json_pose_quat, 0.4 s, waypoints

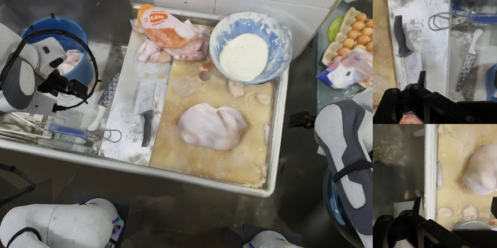R 373 -280 506, 0 27 -96, -1 96 27, 88. L 349 388 519, 1 -17 -98, 0 98 -17, 88. Camera 119 9 1345, 24 4 -97, 18 -98 0
{"right": {"position": [0.373, -0.280, 0.506], "rotation": [0.003, -0.007, 0.990, 0.138], "gripper": 0.088}, "left": {"position": [0.349, 0.388, 0.519], "rotation": [0.007, -0.002, 0.996, -0.087], "gripper": 0.088}}

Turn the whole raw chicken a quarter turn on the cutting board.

{"right": {"position": [0.367, -0.286, 0.511], "rotation": [-0.001, -0.001, 0.991, 0.135]}, "left": {"position": [0.348, 0.395, 0.520], "rotation": [0.002, -0.002, 0.998, -0.070]}}
